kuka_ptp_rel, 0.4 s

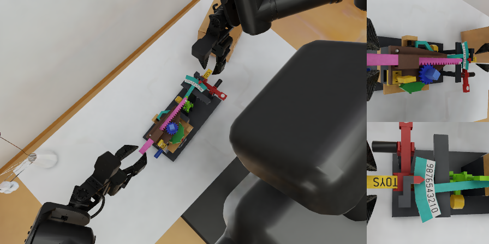R joints -48 -56 81 -104 -4 32 55, 342 -216 158, -12 24 -96, 99 13 -9, 33. L joints -24 80 -64 -118 30 5 -31, 285 169 239, 9 -70 -71, -99 -12 0, 28. Camera 140 119 1049, 14 -14 -98, -70 -71 0

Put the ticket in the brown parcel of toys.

R: PTP_REL {A1 0.36, A2 0.63, A3 0.20, A4 0.84, A5 0.12, A6 -0.27, A7 -0.41}
R: GRIP(31.3)
L: GRIP(28.5)
